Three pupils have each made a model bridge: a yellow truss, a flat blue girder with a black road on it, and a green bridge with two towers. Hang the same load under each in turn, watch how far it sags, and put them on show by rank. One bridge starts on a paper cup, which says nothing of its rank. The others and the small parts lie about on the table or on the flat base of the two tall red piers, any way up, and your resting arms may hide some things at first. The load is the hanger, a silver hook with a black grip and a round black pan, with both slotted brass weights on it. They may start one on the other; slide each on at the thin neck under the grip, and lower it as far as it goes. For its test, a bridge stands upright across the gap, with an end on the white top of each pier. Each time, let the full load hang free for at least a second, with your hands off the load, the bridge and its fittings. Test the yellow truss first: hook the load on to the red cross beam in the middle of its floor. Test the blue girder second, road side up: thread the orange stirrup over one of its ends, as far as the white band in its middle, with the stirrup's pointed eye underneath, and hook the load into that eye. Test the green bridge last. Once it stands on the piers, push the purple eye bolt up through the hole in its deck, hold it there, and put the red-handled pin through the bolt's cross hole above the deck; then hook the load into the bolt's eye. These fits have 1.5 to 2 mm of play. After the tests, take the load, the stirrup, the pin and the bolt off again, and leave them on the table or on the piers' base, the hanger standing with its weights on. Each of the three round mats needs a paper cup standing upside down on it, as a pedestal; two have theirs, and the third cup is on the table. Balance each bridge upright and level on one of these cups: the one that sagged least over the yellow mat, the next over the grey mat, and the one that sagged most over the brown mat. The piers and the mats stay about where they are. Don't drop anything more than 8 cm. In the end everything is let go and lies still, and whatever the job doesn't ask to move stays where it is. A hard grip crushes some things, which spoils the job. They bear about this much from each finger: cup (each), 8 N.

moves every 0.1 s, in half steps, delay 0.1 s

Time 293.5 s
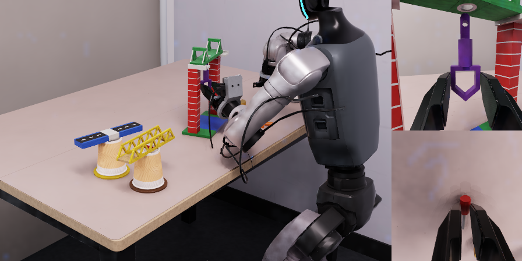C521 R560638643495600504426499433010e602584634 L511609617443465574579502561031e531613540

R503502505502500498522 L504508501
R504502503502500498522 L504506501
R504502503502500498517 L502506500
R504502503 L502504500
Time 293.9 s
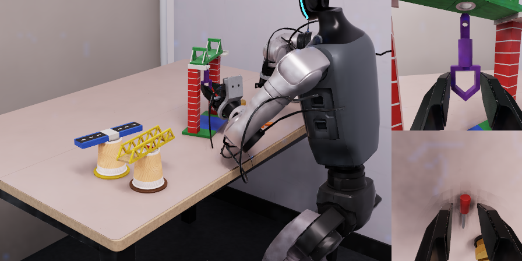C521 R560638644495600504426499433029e601584634 L512609617443465575579502561031e531613540

R504502503
R504502503
hold
hold
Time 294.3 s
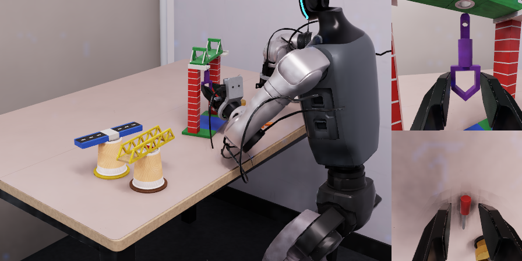C521 R560638644496600504426500433030e602584634 L512610617444465575579502561031e531613540

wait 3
R500482498 L516506488
R502466498 L532512476
R499456494 L540512471494504501490
R497460492 L536510473489506505490
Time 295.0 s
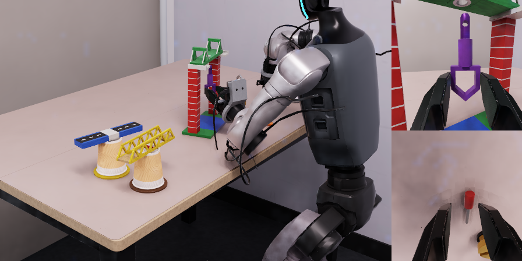C521 R561635645496600506426501433030e602583634 L515612614443466575579501561031e532613538

R497476492 L531512468471510504490
R497488494 L532516462455514502490
R497496495 L523524449438520495490
R496496497 L522530443427524490490
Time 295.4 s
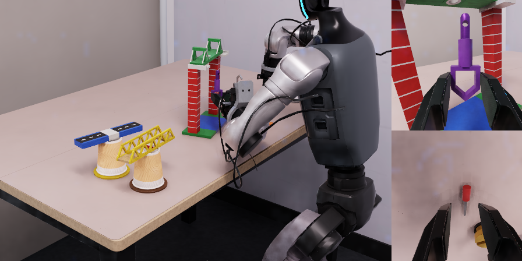C521 R561631644496600505426501433030e603580634 L519614608448480583582515554031e528609529

R496496497 L511530435423528487490
R496498497 L507532432421530485490
L496536429422530481490
L490536428422530479490
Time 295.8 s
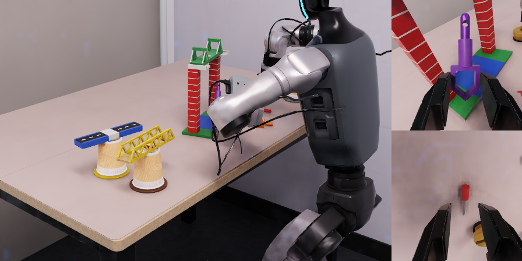C521 R560631644496600505426500433030e603580634 L519619596463523590590531530031e521591516

L478536426424528477490
L472538425425528475490
L462542428423528475490
L447544428423528475490
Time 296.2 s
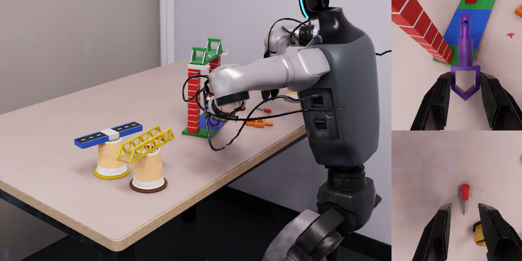C521 R560631644496600505426500433030e603580634 L517623585482560578596528501031e521575510

L436542435428524478490
L425538443436522483490
L427532456451514489490
L434526467464508495490
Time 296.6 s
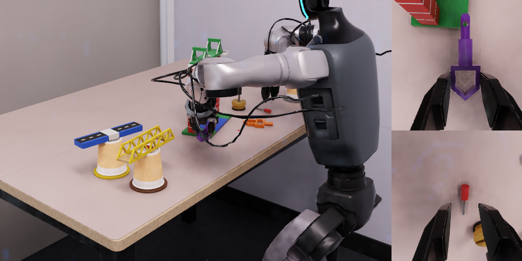C521 R560631644496600505426500433030e603580634 L509632575509589544595505470031e517574517

L453520477480502499490
L467516491492500503490
L478514497e500518502
L484516500e500520500
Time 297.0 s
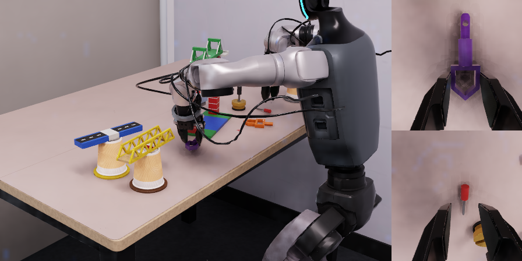C521 R560631644496600505426500433030e603580634 L504637572513594531594498466031e515576521

L483504504503496505490
L481498503503496505490
L484498500501496504522
L486498500501494504522
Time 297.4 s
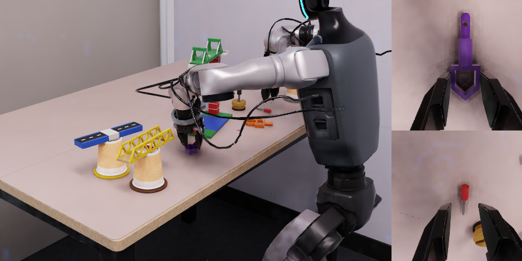C521 R560631644496600505426500433030e603580634 L504638572514594532594498465031e515578521

L488496498499496504515
L488494500
L490494501
L492494503
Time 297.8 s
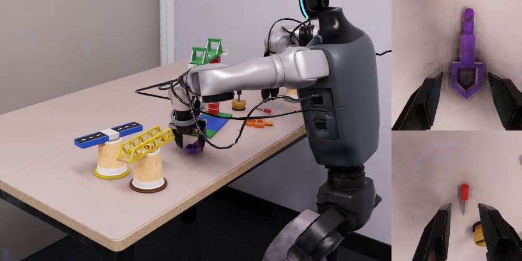C521 R560631644496600505426500433030e603580634 L503639571512594531594499466051e515578522

L495494503
L496496501
L496498499
hold
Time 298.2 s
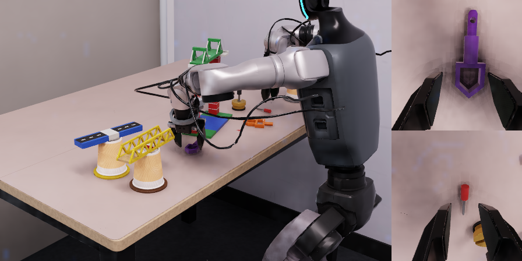C521 R560631644496600505426500433030e603580634 L502638572511594532594500467051e515578522

hold
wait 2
L500484498
L501468496
L501458492500498498500
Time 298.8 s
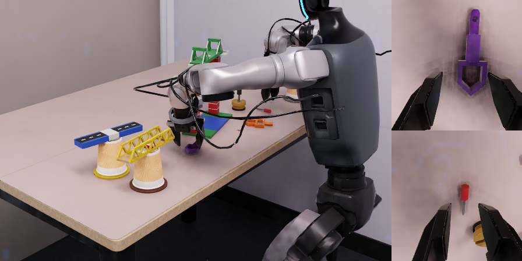C521 R560631644496600505426500433030e603580634 L501636571510594532594501467051e515577521

L505456493
L507456495503498496500
L510456499
L518440515515496494500
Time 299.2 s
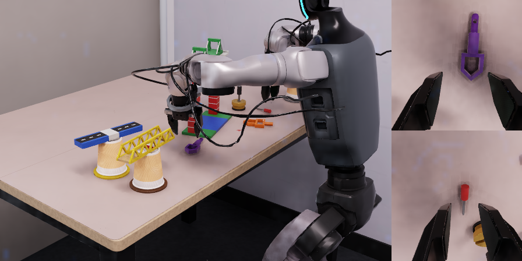C521 R560631644496600505426500433030e603580634 L500628570509594533595502468051e516573519

L524422530523492493500
L527402540532492490500
L528392548534496491500
L521386549534502491506
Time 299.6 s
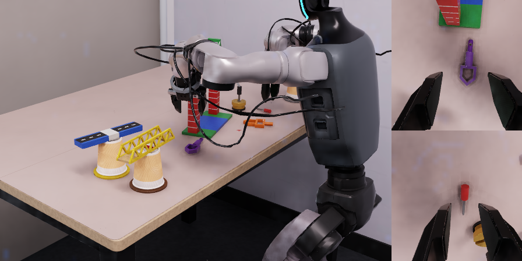C521 R560631644496600505426500433030e603580634 L502614575509588546596504472051e517569517

L519386553534504491506
L513386554532506488505
L510388556532506486500
L508392562532508484500
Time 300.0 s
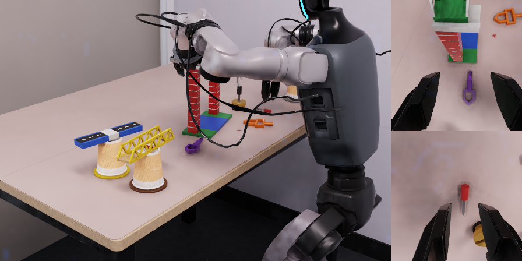C521 R560631644496600505426500433030e603580634 L505593585514577562595507470058e517565519

L507394564533508482500
L507412566533506480500
L507426566533506480500
L512462560529506482500e488520541
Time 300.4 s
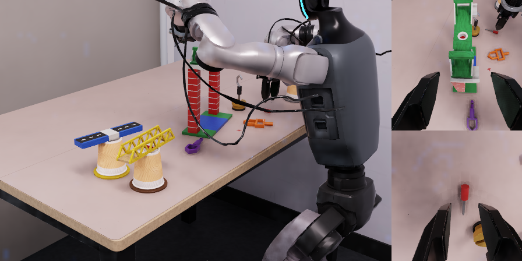C521 R560631644496600505426500433030e603580634 L506576596523562575594505467058e515562527

L512484556527506484500e489530533
L514520546522504487500
L512542542519502491500
L518548533513504492500
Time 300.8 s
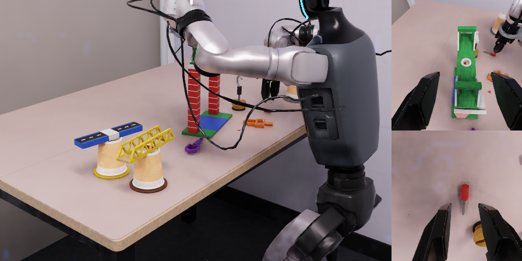C521 R560631644496600505426500433030e603580634 L506575604529550582594501467058e514566533

L521538525511506495500
L514518514506504499500
L511506508
L511496506
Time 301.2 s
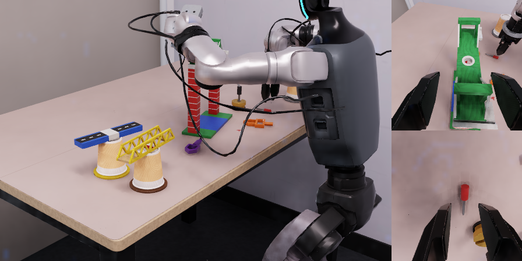C521 R560631644496600505426500433030e603580634 L507583608530545584594500467058e513573532

L510498503
L510498503
L510498503
L508498503
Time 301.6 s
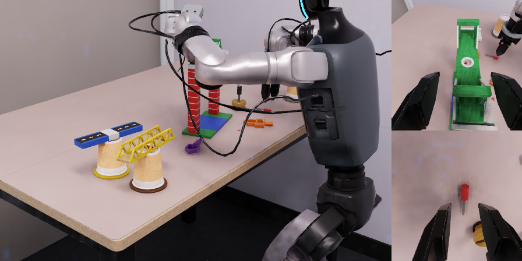C521 R560631644496600505426500433030e603580634 L508583609530544584594500466058e513573533

L504498501
L502500500
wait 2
L505514507
L508524513
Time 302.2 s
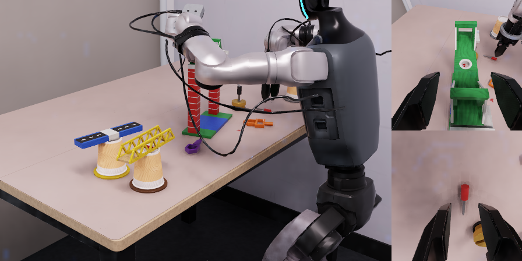C521 R560631644496600505426500433030e603580634 L509583609531544584594500465058e513573533

L510526514
L508520513
L505518511
L505518511502502500500
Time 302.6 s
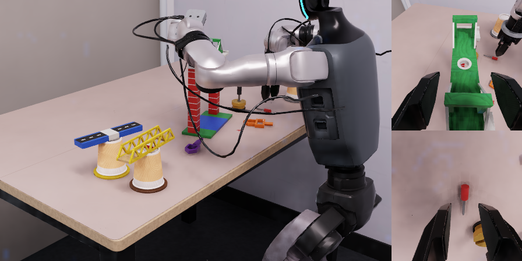C521 R560631644496600505426500433030e603580634 L510587611532543584594500465058e513576534

L503516508
L501518508
L499518508
L499520508
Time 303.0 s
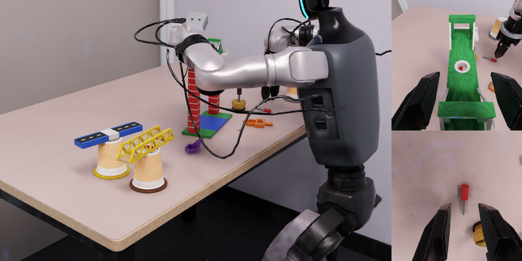C521 R560631644496600505426500433030e603580634 L512588613533541585593499464058e513577535

L497516506
L495512503498498502466
L494510501496498501466
L494508499496498501478
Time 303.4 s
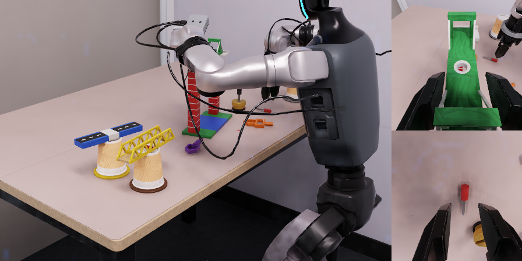C521 R560631644496600505426500433030e603580634 L512590614533541585593499463046e513578535

L496510499496498501489
L496508499498498502489
L496508499498498502489
L496508499
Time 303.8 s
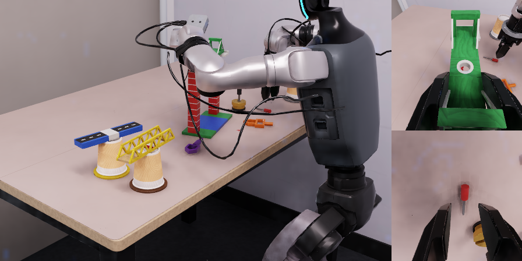C521 R560631644496600505426500433030e603580634 L512590614533541585593500464036e513578535

L496508497
L498506498
L498506498
L498506500
L498506500
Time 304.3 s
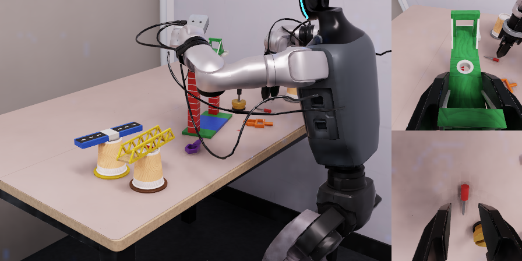C521 R560631644496600505426500433030e603580634 L512590614533542585593501464036e513578535

L498504500
L498504498
L498504498
L500504500
L498504500
L500504500
L500504498
L500504498
hold
L498488500
L498472498
L509460495500502502490
L523446495507506505490
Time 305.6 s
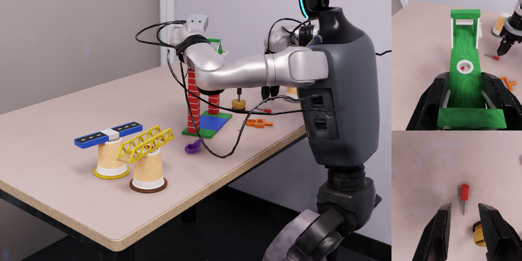C521 R560631644496600505426500433030e603580634 L511590614532545584594499465036e513577535

L547440480516510516490
L575436470525516524490
L590450460532522529490
L589466456536524531490
